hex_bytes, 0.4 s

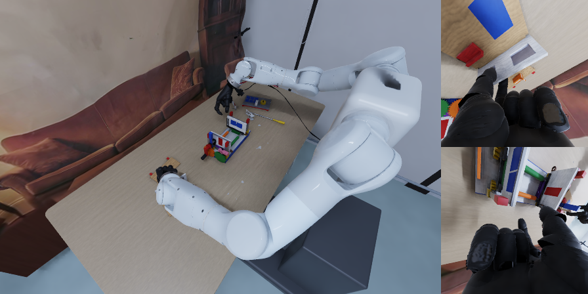R 26 686 864, -8 52 -85, 60 -66 -46, 43, tips 1 -124 193, 2 -174 196, -6 -136 119, 4 -135 105, 26 -135 103. L -208 786 488, 28 94 21, -59 0 81, 21, tips 18 138 189, 20 169 186, -2 143 106, 14 142 90, 40 133 86. Camera 843, 0 75 67, 100 0 0

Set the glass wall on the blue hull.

8008008008008008007FD8008008008008008008008008008008008008008008008467FD7EE7F961C7F0EB883A83D7D58167C27D3800800800800800800800800800
